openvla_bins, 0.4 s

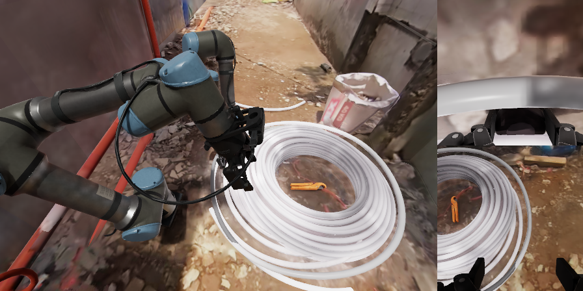R 85 76 509, 49 68 55, -21 70 -68, 88. L 44 109 1233, 23 74 63, 37 -67 65, 61. Camera 998, 0 -70 -71

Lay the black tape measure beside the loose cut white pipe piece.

128 128 128 128 128 128 255 122 122 125 146 95 161 61
